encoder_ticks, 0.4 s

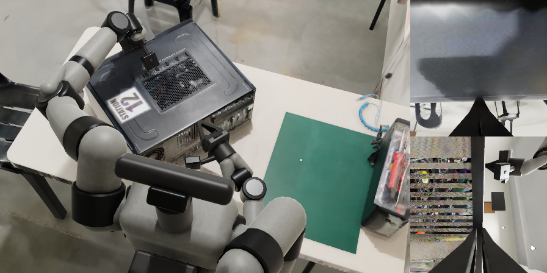R joints 32 14 -18 -128 -94 -35 -4, 389 76 166, 64 77 1, 0 -1 100, 6. L joints -47 41 -34 -71 -61 -26 -72, 593 360 184, 27 34 -90, -78 63 0, 0. Camera -266 -126 1242, 49 14 -86, 28 -96 0
2411,2203,1838,593,976,1649,1999,6,1511,2510,1666,1243,1358,1757,1234,0

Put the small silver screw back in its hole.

2460,2245,1937,537,1089,1648,1937,21,1511,2506,1667,1252,1357,1748,1233,0
